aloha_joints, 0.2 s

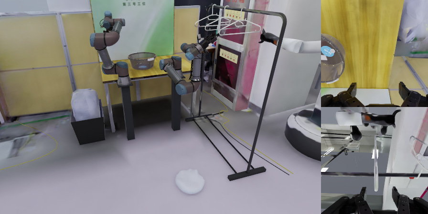R joints 99 -200 110 167 -145 -106, -517 -467 1287, -2 -82 57, 100 -2 0, 58. L joints 72 -125 111 -102 -82 -16, 379 360 1165, 46 -1 -89, 1 100 -1, 88. Camera -2193 572 1614, 84 -26 -47, -31 -95 -2
[1.250, -2.189, 1.939, -1.779, -1.434, -0.272, 1.00, 1.720, -3.497, 1.917, 2.907, -2.523, -1.852, 0.66]

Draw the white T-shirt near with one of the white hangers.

[1.250, -2.189, 1.939, -1.779, -1.434, -0.272, 1.00, 1.721, -3.491, 1.913, 2.902, -2.520, -1.857, 0.65]
